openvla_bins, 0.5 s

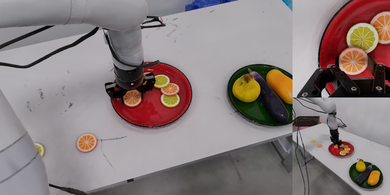R -44 -1 844, 1 45 89, 97 -22 10, 57. Camera 707, -4 -58 -81

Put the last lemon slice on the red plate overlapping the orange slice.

119 120 109 127 123 123 209
